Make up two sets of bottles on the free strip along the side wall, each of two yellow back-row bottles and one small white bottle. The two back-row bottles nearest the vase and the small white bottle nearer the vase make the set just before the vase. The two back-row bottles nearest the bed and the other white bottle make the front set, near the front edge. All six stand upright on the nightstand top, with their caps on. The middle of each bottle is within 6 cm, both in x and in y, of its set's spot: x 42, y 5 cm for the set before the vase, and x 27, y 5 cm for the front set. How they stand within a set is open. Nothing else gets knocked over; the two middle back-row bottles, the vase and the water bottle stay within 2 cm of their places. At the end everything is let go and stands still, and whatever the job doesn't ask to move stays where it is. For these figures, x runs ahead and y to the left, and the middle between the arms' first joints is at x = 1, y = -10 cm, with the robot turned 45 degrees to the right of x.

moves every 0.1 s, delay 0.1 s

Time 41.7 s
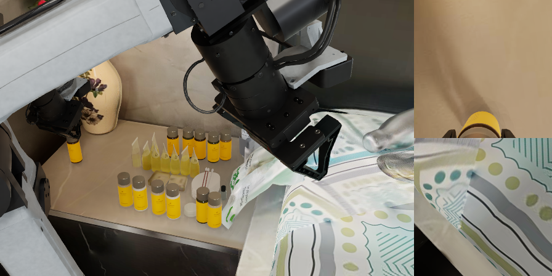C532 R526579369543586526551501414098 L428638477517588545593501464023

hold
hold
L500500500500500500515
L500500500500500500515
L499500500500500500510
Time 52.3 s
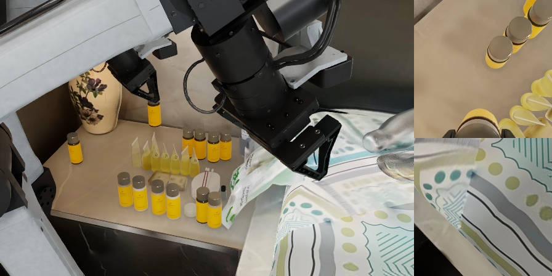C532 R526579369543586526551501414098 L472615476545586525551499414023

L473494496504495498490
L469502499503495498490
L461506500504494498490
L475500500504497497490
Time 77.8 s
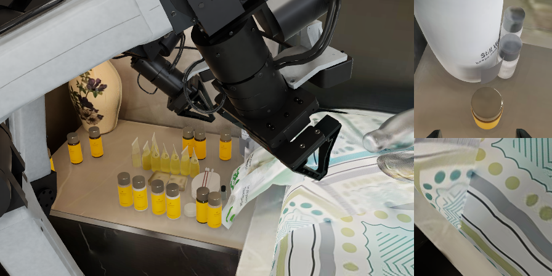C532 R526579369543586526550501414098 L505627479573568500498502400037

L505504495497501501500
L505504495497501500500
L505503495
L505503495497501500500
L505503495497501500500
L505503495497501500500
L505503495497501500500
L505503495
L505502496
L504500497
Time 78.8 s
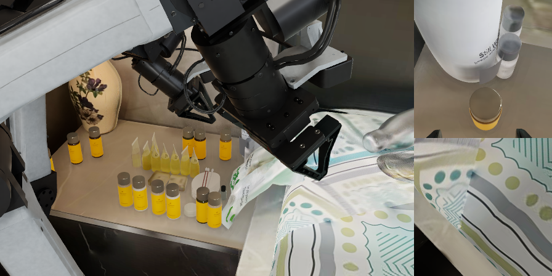C532 R526579369543586526550501414098 L505628479573568499497501400037

L503499498
L502498499
L502498499
L502498499
L502498499
L502498499
L502498499
L502497499
L502497499
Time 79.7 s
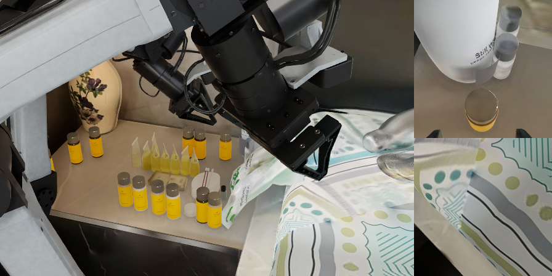C532 R526579369543586526550501414098 L506628478573568498497500400037

L502497500
L501498500
L501498501
L505504501
L510510500
L512515500
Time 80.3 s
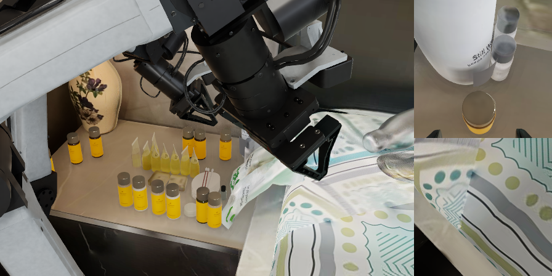C532 R526579369543586526550501414098 L507629478573568497497500400037

L510517499
L507517499
L505516499
L503514500
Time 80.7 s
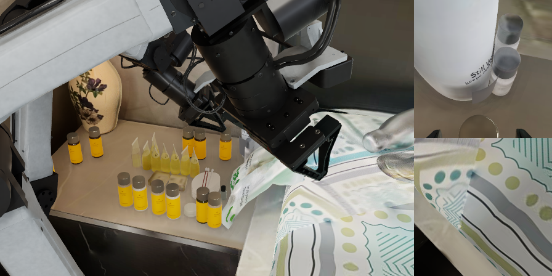C532 R526579369543586526550501414098 L511632478574567496495500400037

L500511501500498502500
L500511502500498503500
L501511502501498503500
L502511502502498502500
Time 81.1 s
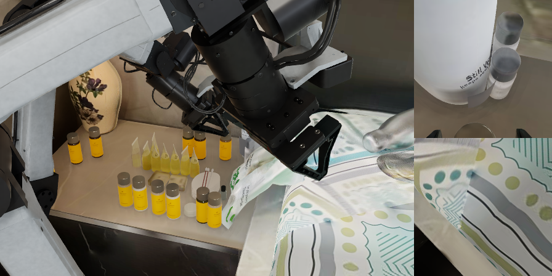C532 R526579369543586526550501414098 L512635477574567495495498400037

L502510503502498502500
L499509502501498502500
L498508502501498502500
L497506502
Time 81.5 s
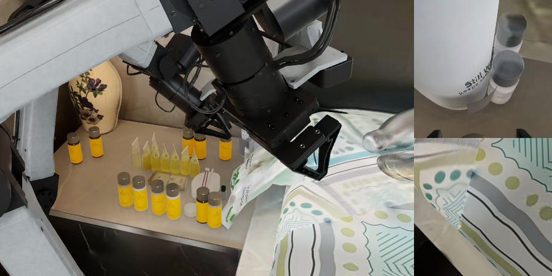C532 R526579369543586526550501414098 L514637477574567496495499400037

L497506502
L497505502501499502500
L497505502
L497505502501498502500
L497504502
L497504502
L497504502
L497504502
L497504502
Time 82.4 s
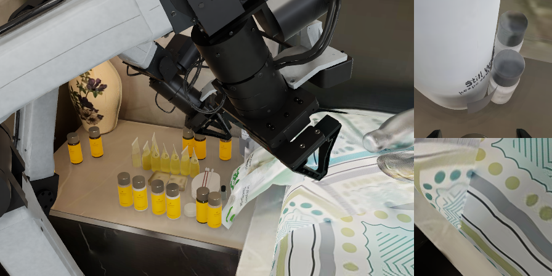C532 R526579369543586526550501414098 L514637477574567496496498400037

L498504502
L499502502
hold
hold
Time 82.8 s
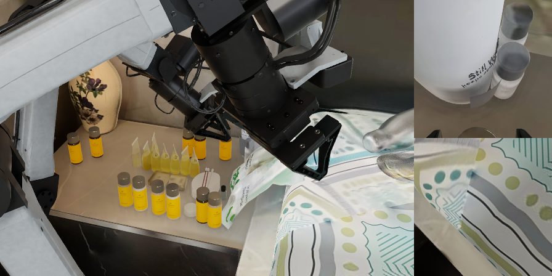C532 R526579369543586526550501414098 L513638477573568497497499400037

hold
L500500500500500500476
L500500500500500500476
L500500500500500500489
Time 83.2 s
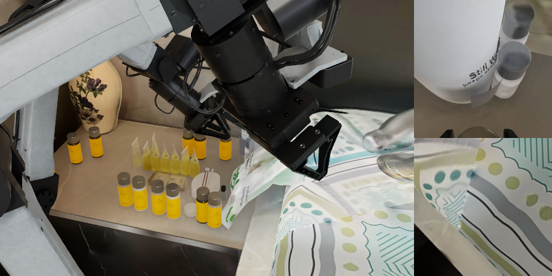C532 R526579369543586526550501414098 L513638477573568498497499400024

L500500500500500500492
L500500500500500500492
L500500500500500500492
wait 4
L501493502502500499490
L503487504503500498490
L505478507504500497490
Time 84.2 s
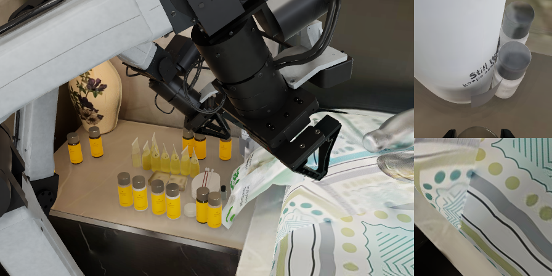C532 R526579369543586526550501414098 L513638477573568498497499400023

L507470509506500496490
L505465506505498497490
L502462503504497497490
L501459502504492496490
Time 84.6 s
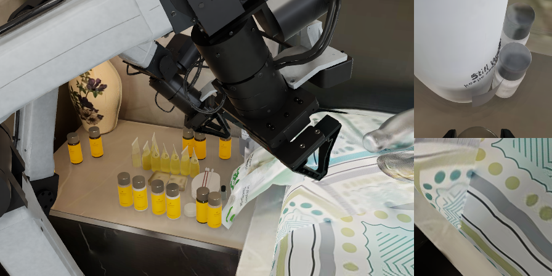C532 R526579369543586526550501414098 L513637477572569498498499400023

L502457504504487496490
L501457503503481497490
L498461502501476498490
L498460505500473498490
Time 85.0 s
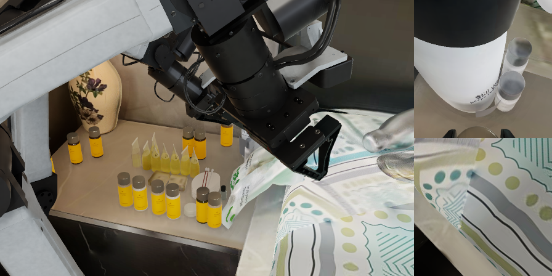C532 R526579369543586526550501414098 L514628477573568506507501400023

L497457508501471497490
L492464506500471498490
L486472503500471499490
L477479499500470499490
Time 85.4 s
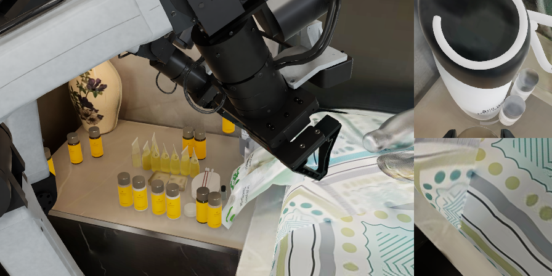C532 R526579369543586526550501414098 L514618476569567526534501406022

L471482496500469499490
L468483495500469499490
L466482496501468498490
L465485495502468498490
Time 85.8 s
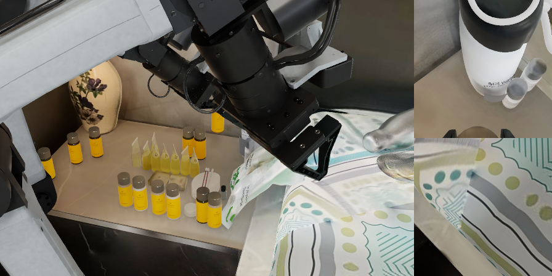C532 R526579369543586526550501414098 L507616472559569541557500418022

L463487495503468498490
L462488495503467498490
L460488495503467498490
L460487495504467497490
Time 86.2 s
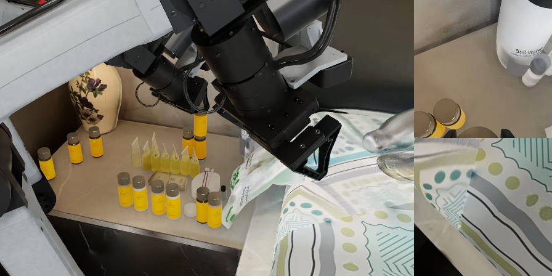C532 R526579369543586526550501414098 L498615467544571555577501437022

L459487495505467496490
L459487495505466496490
L458487495505466495490
L462480497507466492490
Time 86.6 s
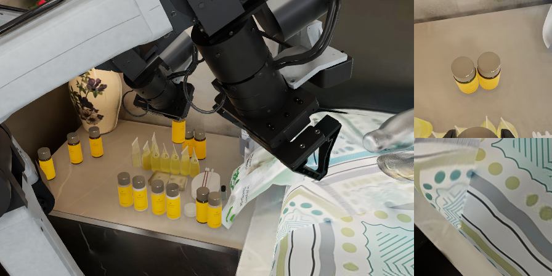C532 R526579369543586526550501414098 L488616463528572564590503457022

L465473499508467490490
L466476499508467490490
L467479500509468490490
L466486499509469492490
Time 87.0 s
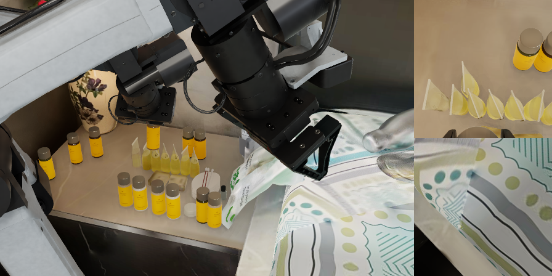C532 R526579369543586526550501414098 L474616458503572569599506489022

L465493499508471494490
L475494502508477494490
L473497502507478495490
L465501500506477498490
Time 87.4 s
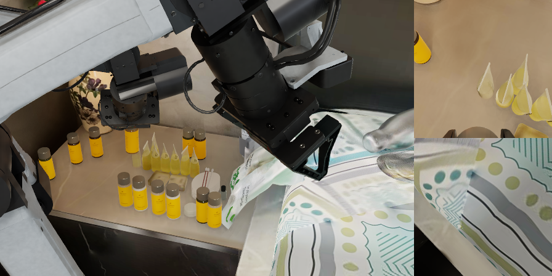C532 R526579369543586526550501414098 L463617456486571569599505515022

L470501501506481499490
L470502500505480498490
L464503499504477499490
L456505497504473498490
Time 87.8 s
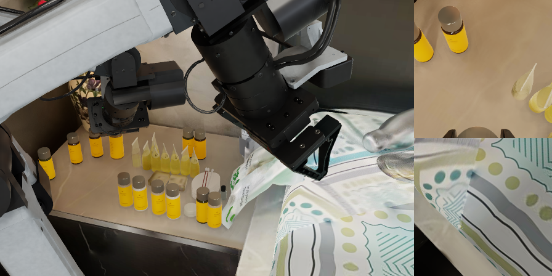C532 R526579369543586526550501414098 L454619454473571566594505533022

L455506496505472495490
L455507497505475495490
L455508497505478496490
L459508497503482498490
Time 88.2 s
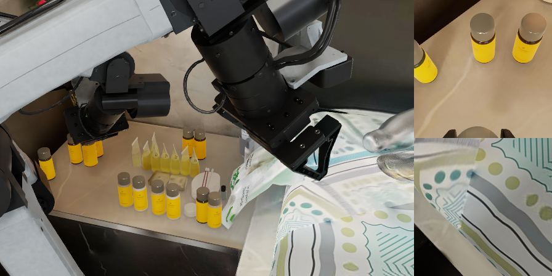C532 R526579369543586526550501414098 L440623453457570558582503557023

L460509498503486500490
L461510499504489500490
L462509499504492501490
L470504500502496503490
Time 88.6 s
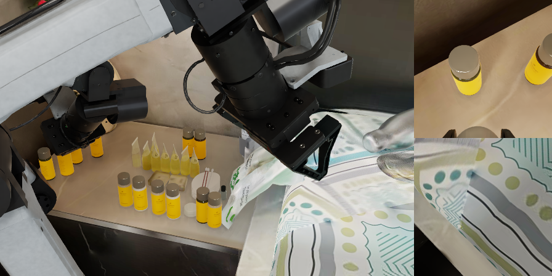C532 R526579369543586526550501414098 L427628451450570550571500571023

L479506501501499505490
L486508502501500506490
L488509501501500506490
L489507502501500505490
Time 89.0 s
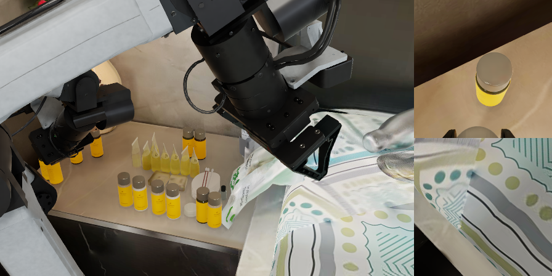C532 R526579369543586526550501414098 L422633451448570549568500573023

L490505503502500505490
L491501502502500505490
L492500502502500505490
L494500503502500504490
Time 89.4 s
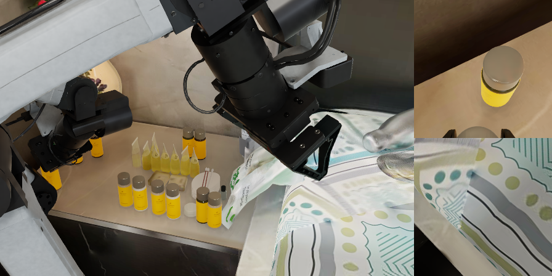C532 R526579369543586526550501414098 L421636450448570548568500573023

L494502503502500504490
L494503503502500504490
L494500502502500504490
L494500501501500504490
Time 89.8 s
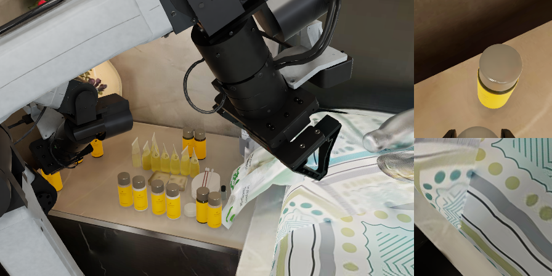C532 R526579369543586526550501414098 L421638451448569550568499573023

L494500500500500503490
L495500500
L495500499
L495500499
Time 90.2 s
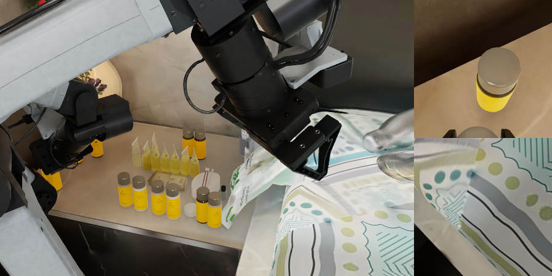C532 R526579369543586526550501414098 L421638451447568551569499573023

L495500499
L495500499
L495500499
L496500499
L497500499
L498500499
L498500499
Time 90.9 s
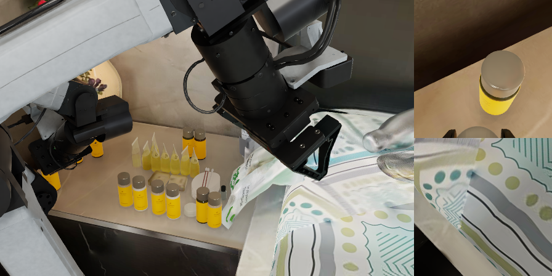C532 R526579369543586526550501414098 L420638451446567551569500573023

L498500499
L498500499
L498500499
L498500499
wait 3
L500500500500500500514
L500500500500500500513
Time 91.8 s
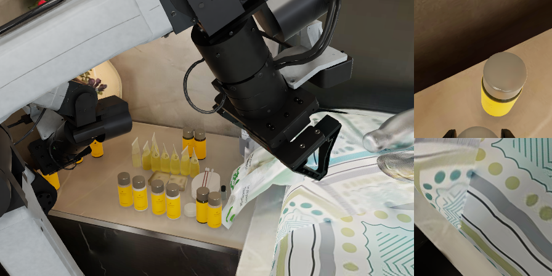C532 R526579369543586526550501414098 L420638451446567550568501573024

L500500500500500500508
L502499502
L502498502
L502498502
L506492504502500497500
L510485507504499495500
L521472504504500495500
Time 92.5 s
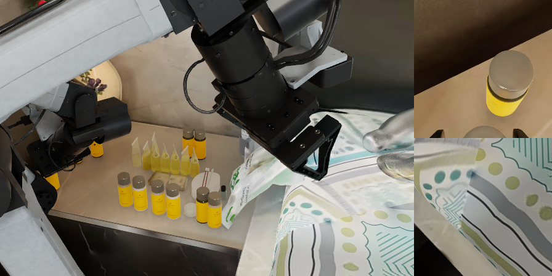C532 R526579369543586526550501414098 L419638451445567549568502573034

L532459501504501494500
L542463512507505493500
L546474522510508493500
L541482524508510496500
